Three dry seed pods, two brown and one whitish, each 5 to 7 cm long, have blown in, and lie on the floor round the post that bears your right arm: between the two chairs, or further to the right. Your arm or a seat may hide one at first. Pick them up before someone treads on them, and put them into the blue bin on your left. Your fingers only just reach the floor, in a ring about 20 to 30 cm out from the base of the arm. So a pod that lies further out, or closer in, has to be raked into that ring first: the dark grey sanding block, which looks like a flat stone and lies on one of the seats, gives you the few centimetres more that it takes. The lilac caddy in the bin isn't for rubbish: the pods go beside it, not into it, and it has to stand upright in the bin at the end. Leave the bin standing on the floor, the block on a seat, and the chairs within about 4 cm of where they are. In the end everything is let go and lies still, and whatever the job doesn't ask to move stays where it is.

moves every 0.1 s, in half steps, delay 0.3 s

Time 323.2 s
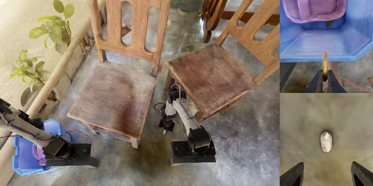C562 R550826341497600496595502468059 L352746313497600499472500596005

hold
L498516502
L496534506502500498500
L496558508502500496500
L489572513504500496500
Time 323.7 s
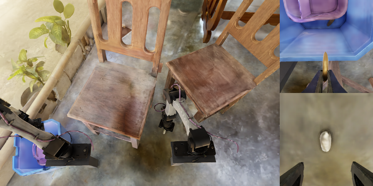C562 R550826341497600496595502468059 L353746313497600499472500596005

L485578513506500498500
L485580513506500498500
L487582513504502498500
L487582513504502496500
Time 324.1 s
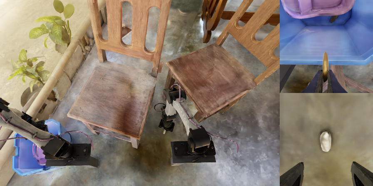C562 R550826342497600496595502468059 L354756313503600498472503596005

L487582513
L491582510504502498500
L494580508504502498500
L494578506
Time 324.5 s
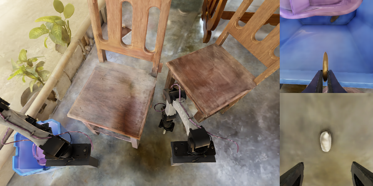C562 R550826342497600496595502468059 L354770313508600498471505596005

L492576508502504500500
L492574506
L494576506
L498574504
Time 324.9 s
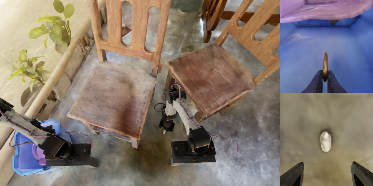C562 R550826342497600496595502468059 L355785314511599498470505595005

L500570502502504500500
L500566502
L498558504
L498552502
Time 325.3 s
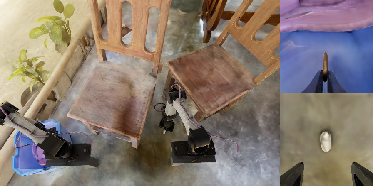C562 R550826342497600496595502468059 L354796314511599498470506595005

R500518502504500502495 L500548502
R500534504506498502495 L500546502
R502552502508498504492 L500540500
R504556498506498504492 L500532500
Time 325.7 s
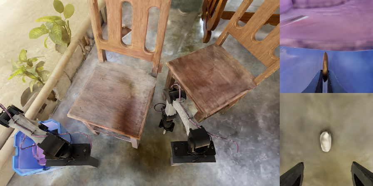C562 R550826342497600496595502468058 L354807314511599498471505595005

R502542498504498504493 L500522500
R500534500 L500518500
R498528504 L500518500
R498528504 L502518498
